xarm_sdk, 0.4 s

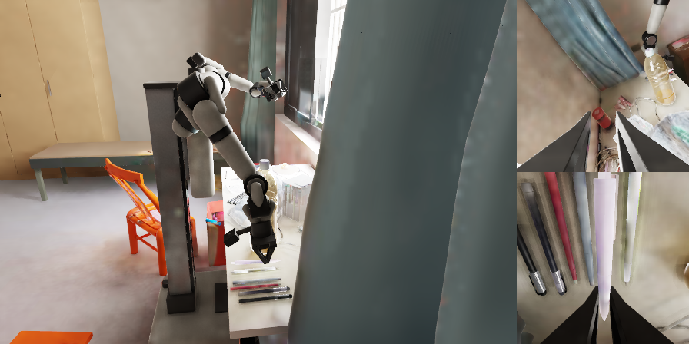R 175 -493 64, 12 -1 -99, 4 100 0, 10. L 328 100 470, 5 -99 -11, -87 1 -50, 24. Camera 46 -1248 614, 13 93 -34, 99 -14 0
right.set_servo_cartesian([174.5, -492.6, 63.7, -179.8, 7.2, 177.8])
right.set_gripper_position(94)
left.set_servo_cartesian([327.5, 100.2, 470.4, -102.3, -59.2, -166.3])
left.set_gripper_position(223)

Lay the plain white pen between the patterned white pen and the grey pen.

right.set_servo_cartesian([172.3, -488.6, 44.3, -180.8, 6.7, 179.1])
right.set_gripper_position(0)
left.set_servo_cartesian([327.5, 100.1, 470.4, -102.2, -59.3, -166.4])
left.set_gripper_position(226)
